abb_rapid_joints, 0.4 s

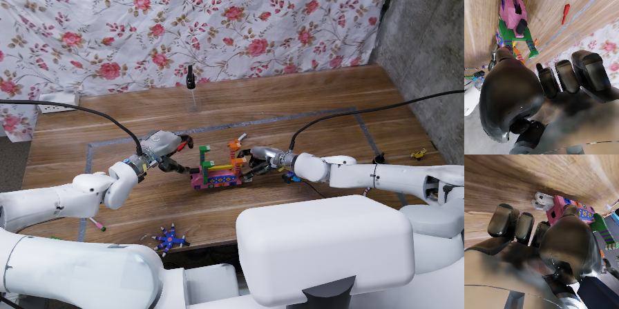R joints -5 -59 -87 -107 20 -12 -10, 529 -15 62, -11 77 -63, -99 -2 15, 41, tips -1 -146 240, -1 -201 242, 9 -149 145, 31 -152 139, 49 -153 126. L joints -65 73 161 -120 6 4 31, 514 151 190, 18 -46 -87, 93 -20 30, 61, tips -39 137 229, -38 209 227, -17 158 128, 3 162 122, 21 171 111. Camera -174 120 1060, 61 -9 -78, -15 -99 0
T_ROB_R: MoveAbsJ [-5.3,-59.0,-87.2,-106.9,20.4,-11.5,-9.5], vmax, fine, tool0;
T_ROB_R: g_MoveTo 41.2;
T_ROB_R: Set_thumb [-0.9,-146.4,240.3];
T_ROB_R: Set_index [-1.3,-201.1,241.7];
T_ROB_R: Set_middle [9.1,-149.4,144.8];
T_ROB_R: Set_ring [30.7,-152.3,138.6];
T_ROB_R: Set_little [49.4,-152.8,126.1];
T_ROB_L: MoveAbsJ [-64.8,73.1,161.2,-120.4,5.7,4.1,31.0], vmax, fine, tool0;
T_ROB_L: g_MoveTo 61.1;
T_ROB_L: Set_thumb [-38.9,136.6,229.2];
T_ROB_L: Set_index [-38.4,208.9,226.5];
T_ROB_L: Set_middle [-17.0,158.5,127.7];
T_ROB_L: Set_ring [3.2,162.2,122.0];
T_ROB_L: Set_little [20.6,171.1,110.9];

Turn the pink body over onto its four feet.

T_ROB_R: MoveAbsJ [-5.0,-61.3,-84.1,-102.7,35.3,-3.9,2.4], vmax, fine, tool0;
T_ROB_R: g_MoveTo 0.0;
T_ROB_R: Set_thumb [-0.9,-146.1,240.3];
T_ROB_R: Set_index [-1.2,-200.8,241.6];
T_ROB_L: MoveAbsJ [-59.0,71.3,157.0,-110.1,16.5,-11.1,43.9], vmax, fine, tool0;
T_ROB_L: g_MoveTo 64.0;
T_ROB_L: Set_thumb [-38.6,137.4,229.1];
T_ROB_L: Set_ring [3.2,162.1,122.0];
